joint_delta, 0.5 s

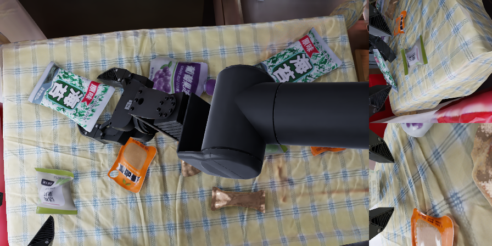R joints -49 -12 98 -75 120 -18 16, 373 171 15, 35 61 -71, -87 50 0, 74. L joints 54 9 19 -126 174 -13 40, 206 271 82, 63 -37 -68, 50 86 0, 79. Camera 154 38 923, 19 -2 -98, -10 -99 0

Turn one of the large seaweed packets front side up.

R506385521357508506543518 L500500500500500500500501
